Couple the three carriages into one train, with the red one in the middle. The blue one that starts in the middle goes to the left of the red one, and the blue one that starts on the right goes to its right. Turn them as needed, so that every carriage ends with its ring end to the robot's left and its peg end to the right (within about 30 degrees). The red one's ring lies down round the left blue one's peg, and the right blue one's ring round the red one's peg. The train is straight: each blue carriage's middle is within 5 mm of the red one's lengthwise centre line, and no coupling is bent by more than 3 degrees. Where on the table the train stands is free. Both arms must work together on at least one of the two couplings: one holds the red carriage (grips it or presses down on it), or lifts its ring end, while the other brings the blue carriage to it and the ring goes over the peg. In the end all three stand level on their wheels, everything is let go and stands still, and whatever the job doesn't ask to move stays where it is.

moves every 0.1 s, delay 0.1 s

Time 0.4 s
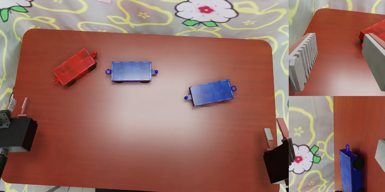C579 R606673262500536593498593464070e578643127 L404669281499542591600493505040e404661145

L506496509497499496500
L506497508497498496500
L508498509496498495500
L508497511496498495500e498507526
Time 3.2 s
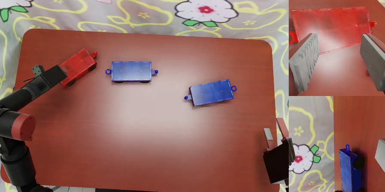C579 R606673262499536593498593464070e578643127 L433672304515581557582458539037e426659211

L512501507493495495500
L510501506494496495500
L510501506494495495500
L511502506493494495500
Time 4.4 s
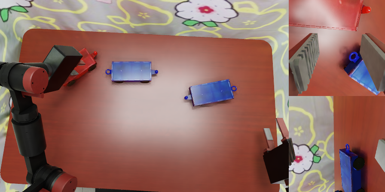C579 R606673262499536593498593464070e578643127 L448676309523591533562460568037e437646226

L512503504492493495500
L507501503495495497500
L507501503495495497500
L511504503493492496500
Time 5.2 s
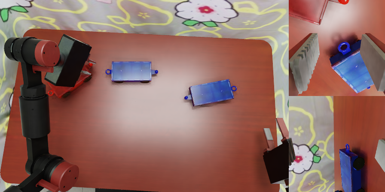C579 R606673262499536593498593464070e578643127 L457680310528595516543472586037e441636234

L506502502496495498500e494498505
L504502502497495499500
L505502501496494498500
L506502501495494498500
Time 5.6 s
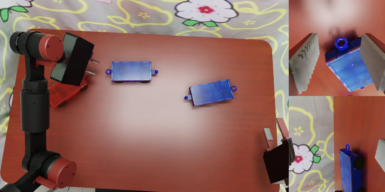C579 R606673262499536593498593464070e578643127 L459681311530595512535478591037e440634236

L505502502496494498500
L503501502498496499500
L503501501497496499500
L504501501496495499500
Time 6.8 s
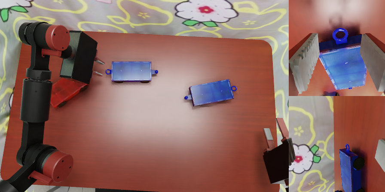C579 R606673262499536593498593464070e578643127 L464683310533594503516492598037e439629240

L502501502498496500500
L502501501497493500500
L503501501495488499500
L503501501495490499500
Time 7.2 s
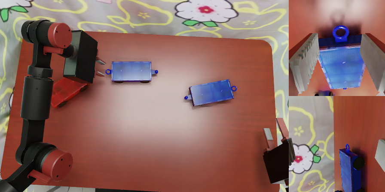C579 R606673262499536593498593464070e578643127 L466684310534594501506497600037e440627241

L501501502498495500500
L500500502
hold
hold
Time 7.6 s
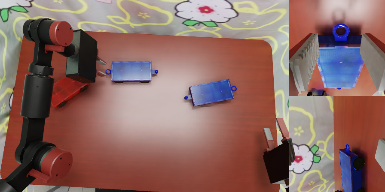C579 R606673262499536593498593464070e578643127 L466684310534594500500500600037e440626241

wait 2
L500501501
L501503501
L502504501
L502504500
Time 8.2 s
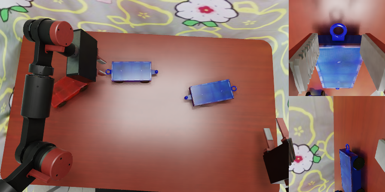C579 R606673262499536593498593464070e578643127 L466685311534594501499500600037e440626241

L501504500
L501504500
L502503501
L502503501
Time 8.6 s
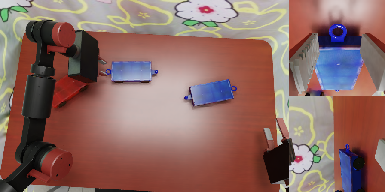C579 R606673262499536593498593464070e578643127 L467686311534594501499500600037e440626241

L502504500
L502504500
L501503501e495503501
L501504501e494504500
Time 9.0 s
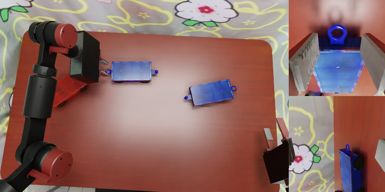C579 R606673262499536593498593464070e578643127 L468687311534594501499500600037e440626241

L500505500
L500504500
L501504500
L501504500
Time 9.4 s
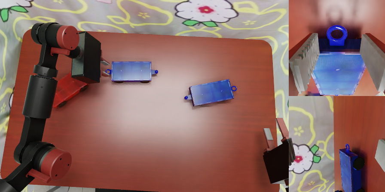C579 R606673262499536593498593464070e578643127 L469689311534594501499500600037e439627241

L500504500
L501504500
L501504500
L500504500
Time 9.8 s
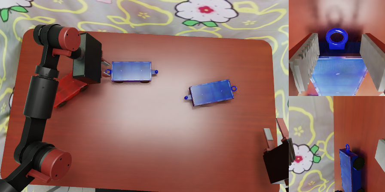C579 R606673262499536593498593464070e578643127 L469691311534594501499500600037e439628241

L500504500
L501504500
L501504500
L501504500
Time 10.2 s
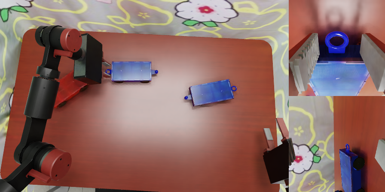C579 R606673262499536593498593464070e578643127 L469692311534594501499500600037e439628241

L501504500
L500504500
L500504500
L501504500
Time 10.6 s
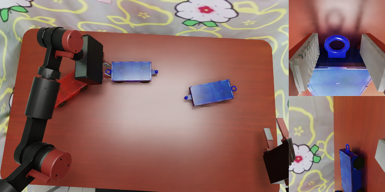C579 R606673262499536593498593464070e578643127 L469694311534594501498500600037e439628241

L501502500500500499463
L500501500500500499463
L500500500500500500474
L500500500500500500480
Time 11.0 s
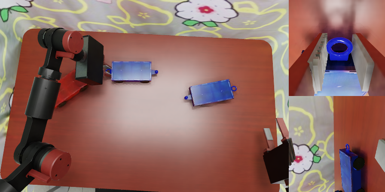C579 R606673262499536593498593464070e578643127 L470695311535594500499500600021e438628241

L500500500500500500480
L500500500500500500480
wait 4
L500497500
L500493500
L500488500
L500483500
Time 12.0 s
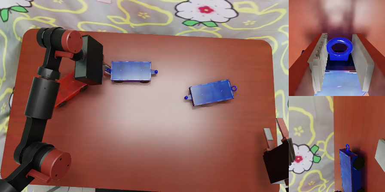C579 R606673262499536593498593464070e578643127 L469693311535594500499500600021e439629241

L497489495
L495497490
L494500487
L494500486
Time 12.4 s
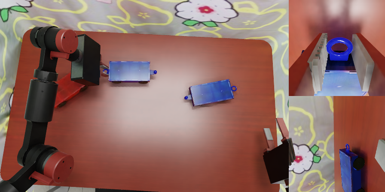C579 R606673262499536593498593464070e578643127 L468689309534594501499500600021e440630239

L494500487
L495500487
L496500489
L495501489e495512492
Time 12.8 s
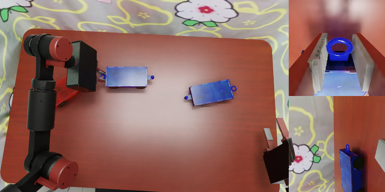C579 R606673262499536593498593464070e578643127 L466689303535594501498500600021e441635235

L493500488e494513492
L492501487
L493501488
L493501488
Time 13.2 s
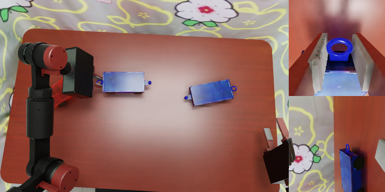C579 R606673262499536593498593464070e578643127 L463689298535594501498500600021e441639231

L494500488
L494500488
L494501489
L493501490e494510493
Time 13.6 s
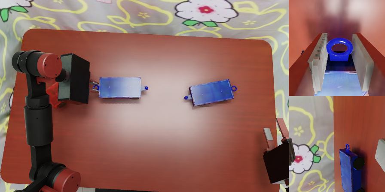C579 R606673262499536593498593464070e578643127 L460689293535594501498500600021e441643228

L492500489e493510493
L491501489
L492501489
L492500489
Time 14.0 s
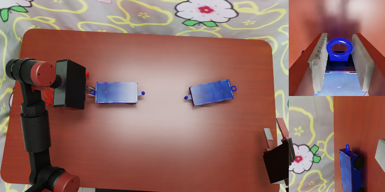C579 R606673262499536593498593464070e578643127 L457689289535594501499500600021e439646225

L491500489
L491501489
L493501491
L492500492
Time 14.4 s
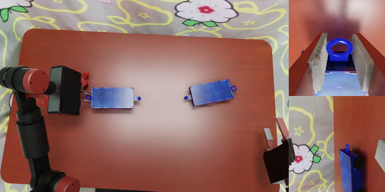C579 R606673262499536593498593464070e578643127 L454689284535594501499500600021e439649222

L489500492
L488501492
L489501493
L490500493
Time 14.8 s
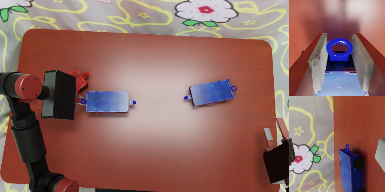C579 R606673262499536593498593464070e578643127 L449689281535594501499500600021e437650220

L491500494
L491500495
L492500495
L494500495
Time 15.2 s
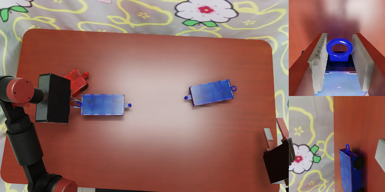C579 R606673262499536593498593464070e578643127 L445688278535594501499500600021e436652219

L495500497
L497503498
L497505499
L497505499
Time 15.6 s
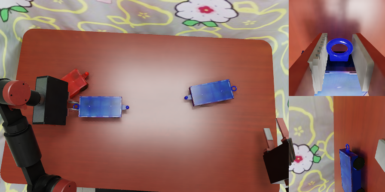C579 R606673262499536593498593464070e578643127 L443689277535594500499500600021e435652218

L498505500
L499504500
L498504499
L498504499
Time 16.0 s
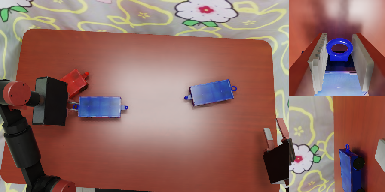C579 R606673262499536593498593464070e578643127 L442691277535594501499500600021e434653217

L498504500
L498503500
L499503499
L499504499
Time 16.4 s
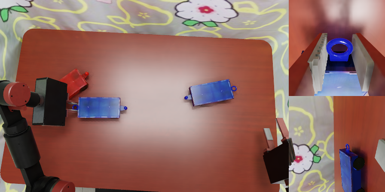C579 R606673262499536593498593464070e578643127 L442693276535594501499500600021e433654216

L499504500
L500504500
L500504500
L500503500
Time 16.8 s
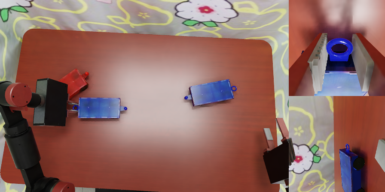C579 R606673262499536593498593464070e578643127 L441694276535594501499500600021e433654216

L501502500500500500516
L500501500500500500516
L500500500500500500511
hold
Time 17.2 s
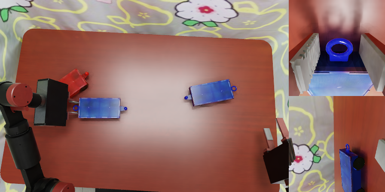C579 R606673262499536593498593464070e578643127 L441695276535594501499500600036e433655215

hold
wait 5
R497500503498500500466 L499497500
R495499505495500499466 L499493500
R492499507493500498476 L498490500
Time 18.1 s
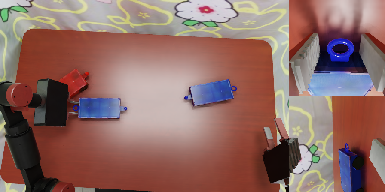C579 R605673262500539592498592461054e576644129 L441695276535594500499500600036e433654216

R491499509492500498488 L498488500
R491499509492501498495 L498488500
R494499505496501499500 L499493500
R494499506495500499500 L498493501
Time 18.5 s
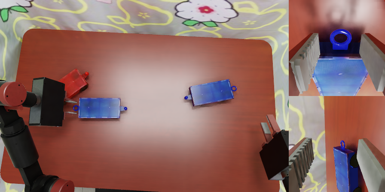C579 R601672266501548588500588452038e567648139 L440690276534594500499500600036e433653218

R492500509492500498500 L496489501500499501500
R491499510491500498500 L496488501
R491499510491500498500 L496488500500499501500
R495499506496500499500 L497493500
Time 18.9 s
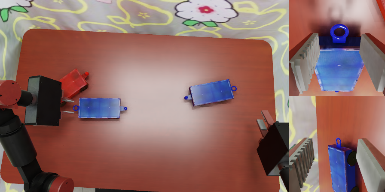C579 R598673269503559581502581441037e560651150 L439686276534594500498500600036e433652220

R495499506496500499500 L494496502499498503500
R493501508492500498500 L488496502498496505500
R493499510492500499500e499509532 L487496502498495505500
R493499510492500499500e503509530 L487496502498495506500
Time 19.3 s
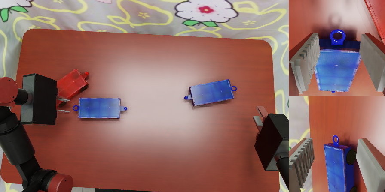C579 R594673272504566575504575433037e557652162 L435683277529596500493502600036e432651222

R495499507495500498500 L491497502498496504500
R495500508494500498500 L490498502498496504500
R494503509491500498500 L487498502498495506500
R493501511491500498500e505505535 L486498503498494506500
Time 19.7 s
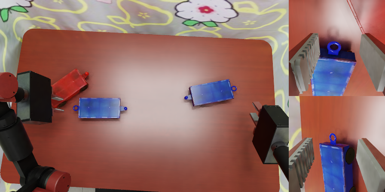C579 R592673275506574567506566425037e556655174 L430682277522598499486504599036e431650224

R494501510492500499500e509506531 L488498503499494505500
R497501511492500498500 L488499502499494505500
R496503511490500498500 L487501502498494506500
R495503512489500498500 L486501502498493506500
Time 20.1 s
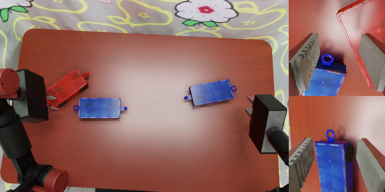C579 R589675279508583556508555417037e557655188 L425682278514599498476506597036e430649226

R496502509493500498500 L490500502499495504500
R497502509493499498500e507498523 L492501502500496504500
R497505510489499498500e509497531 L490502502499494505500
R497504512489500498500 L489502502499493505500
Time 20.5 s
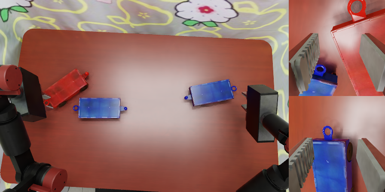C579 R587677283510590543510542410037e558653200 L420682279507600496468506595036e429648227

R498502508493500499500 L493501501500495503500
R499503507494499499500 L495501501500496502500
R499505509492499498500 L494502501499495503500
R499504509492500498500 L493502501499495503500
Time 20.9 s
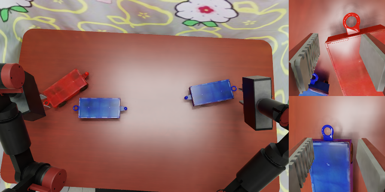C579 R586679287512594532512530405037e560651210 L417683279502600496460505591036e428648227

R500504508493500498500 L494502501500496502500
R500503506495499499500 L496501501500497502500e505499500
R500503505495499499500 L497501500500497502500e505498500
R500503505495500499500 L498501501500497501500
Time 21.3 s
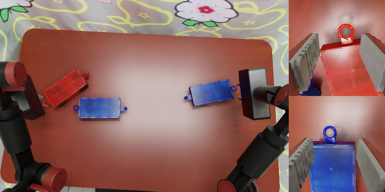C579 R585680290514596522514521403037e561648217 L414684280498600495454503589036e429648227

R500503505495499499500 L497501501500497501500
R501503505496499499500 L497501500500498501500
R501503504497500500500 L498501500500498501500
R500502503496500500500 L498501500500498501500
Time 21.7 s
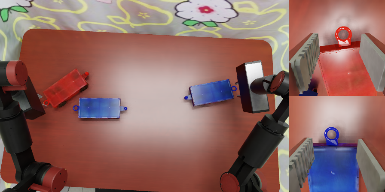C579 R585682292515598516515514402037e563646222 L413684280497600495451502587036e429648227

R500502503496500499500 L498501500500498501500
R501502503
R501502503498499500500 L499500501500498501500
R500501502 L499501500
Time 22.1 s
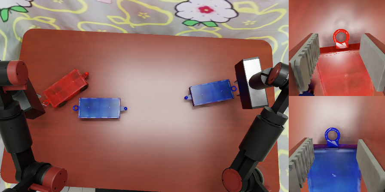C579 R585683293515598511515509402037e564644225 L413684280495600495449502586036e429648227

R500501502498500500500 L499501500500499500500
R500501502498500499500 L499500500500498501500
R501501502498499499500 L499500500500497501500
R501502502 L499501501500497500500
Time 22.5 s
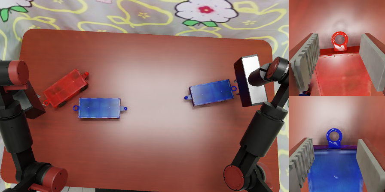C579 R585683294516598508516506401037e564643227 L412685280495600495446501584036e429648227

R501501502498499500500 L499500501500497500500
R500501502 L499500500
R500501502498499500500 L499501500500498501500
R501502501 L499501500500497501500
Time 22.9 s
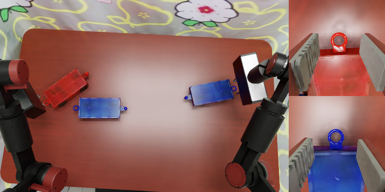C579 R585684295516599506518503402037e565642228 L412685280494600495443501582036e430648227

R501502502498500499500 L499500500500497501500
R500502502498499499500 L499500500
L499500500500499500500
hold
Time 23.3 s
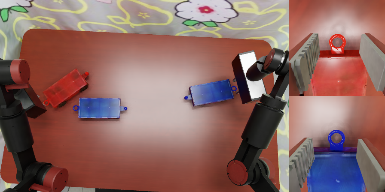C579 R585685295517599503519500402037e566641230 L411685280493600495440500580036e430648227

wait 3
R501501500 L500501501
R501502500 L501502501
R501502500 L501502500500499500500
R501503500 L501502500
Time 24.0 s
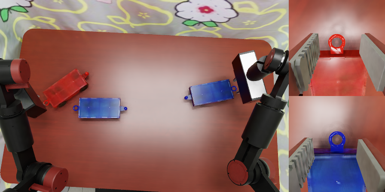C579 R586685295517598504519500402037e566641230 L411685281493600495440500580036e430648227

R501503500 L501502500
R501503500 L501502501
R501503500499500500500 L501502501
R501502500 L501502500
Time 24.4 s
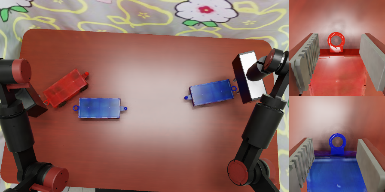C579 R586686295517598503519500402037e566641230 L412686281493600495439500580036e430648227

R501502500 L502502500
R501503500 L502502501500499501500
R501503500 L501503501
R501502500 L500502500
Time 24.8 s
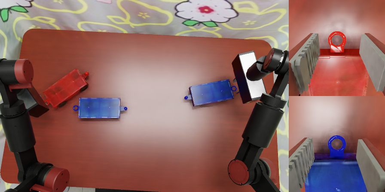C579 R587687296517598503519499402037e567642230 L412687281493600495438500579036e431648227

R501502500 L500502500
R501503500 L500503500
R500503500 L500503500
R500503500 L500503500
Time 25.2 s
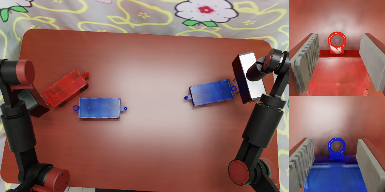C579 R587688296517598503519499402037e567642230 L412688281493600495438500579036e431648226

R500503500 L500503500
R500502500 L500503500
R500502500 L500503500
R501503500 L500503500
